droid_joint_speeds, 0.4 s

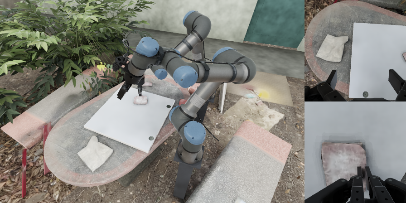R joints -46 -108 -110 -52 90 22, 480 -29 63, 1 0 -100, 36 -93 0, 8. L joints -46 -55 -110 -86 70 39, 377 365 415, 47 -2 -88, 1 -100 3, 88. Camera -5 951 982, 27 -69 -67, -93 -36 0

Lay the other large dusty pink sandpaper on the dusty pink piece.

[0.00, -0.01, -0.01, 0.02, 0.00, 0.00, 1.00, 0.00, 0.00, 0.00, 0.00, 0.00, 0.00, 0.00]
